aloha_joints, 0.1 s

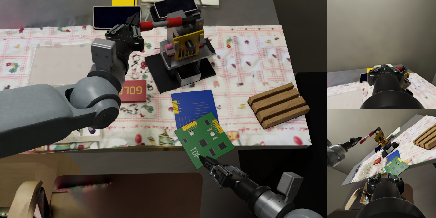R joints 13 15 -98 129 108 31 9, 384 -117 76, 72 52 -45, 11 -74 -67, 29. L joints 141 54 -92 -100 -99 -18 -42, 705 38 274, 94 -30 -17, -30 -95 1, 4. Camera 111 13 876, 47 -3 -88, -7 -100 0
[2.464, 0.938, -1.606, -1.748, -1.729, -0.322, -0.741, 0.04, 0.232, 0.256, -1.716, 2.255, 1.882, 0.543, 0.149, 0.29]

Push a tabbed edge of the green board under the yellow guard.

[2.464, 0.938, -1.606, -1.748, -1.729, -0.322, -0.741, 0.03, 0.096, 0.289, -1.740, 2.216, 1.945, 0.749, -0.023, 0.28]
